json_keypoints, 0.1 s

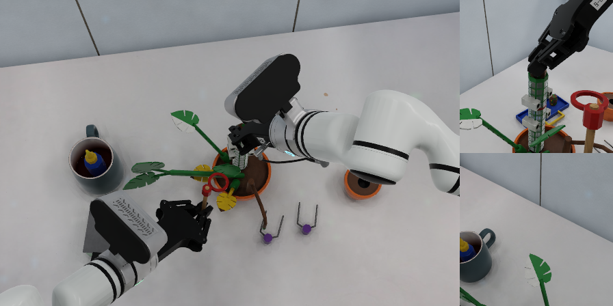R 448 -34 218, 45 37 -81, 63 -77 0, 19. L 340 35 165, 53 -63 -57, -76 -65 1, 5. Camera 102 23 1030, 35 -4 -94, -11 -99 0
{"right": {"points": [393.8, -77.9, 315.4, 436.1, -18.8, 218.0, 460.6, -48.5, 218.2]}, "left": {"points": [277.0, 111.0, 233.7, 330.5, 26.9, 165.6, 349.9, 43.3, 165.3]}}

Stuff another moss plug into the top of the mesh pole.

{"right": {"points": [393.1, -77.6, 314.1, 440.8, -25.8, 216.5, 453.5, -41.3, 216.5]}, "left": {"points": [277.1, 110.9, 233.8, 332.6, 28.7, 165.6, 347.8, 41.6, 165.3]}}
